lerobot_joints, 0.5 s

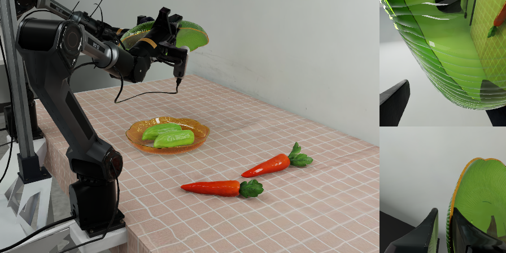R joints 33 63 -29 5 -49 104, 302 -124 375, 83 45 33, 12 43 -89, 14. L joints -8 89 -51 67 -59 42, 363 57 287, 50 -87 -4, 3 6 -100, 84. Camera -303 -1120 543, 51 78 -36, 84 -54 0
{"right_j1.pos": 32.9, "right_j2.pos": 63.3, "right_j3.pos": -29.3, "right_j4.pos": 4.7, "right_j5.pos": -49.3, "right_j6.pos": 104.4, "right_grip.pos": 14, "left_j1.pos": -7.8, "left_j2.pos": 89.2, "left_j3.pos": -51.3, "left_j4.pos": 66.9, "left_j5.pos": -58.8, "left_j6.pos": 42.2, "left_grip.pos": 83}

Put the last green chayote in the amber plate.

{"right_j1.pos": 27.0, "right_j2.pos": 63.1, "right_j3.pos": -25.9, "right_j4.pos": -7.5, "right_j5.pos": -42.7, "right_j6.pos": 105.6, "right_grip.pos": 25, "left_j1.pos": -6.2, "left_j2.pos": 92.1, "left_j3.pos": -48.2, "left_j4.pos": 63.3, "left_j5.pos": -61.4, "left_j6.pos": 48.1, "left_grip.pos": 73}
